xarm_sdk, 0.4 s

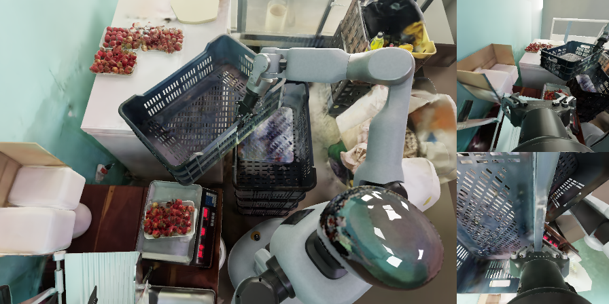R 485 -83 343, -15 55 -82, -99 -11 11, 12. L 291 591 499, 71 -39 -59, -46 -89 3, 102. Camera 108 225 1305, 31 -22 -93, -58 -81 0
right.set_servo_cartesian([485.2, -83.2, 343.3, 172.5, 34.2, -87.6])
right.set_gripper_position(104)
left.set_servo_cartesian([290.8, 591.3, 498.7, 177.4, -54.0, -25.2])
left.set_gripper_position(850)

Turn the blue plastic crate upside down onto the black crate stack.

right.set_servo_cartesian([422.3, -88.1, 360.5, 169.4, 34.5, -90.4])
right.set_gripper_position(0)
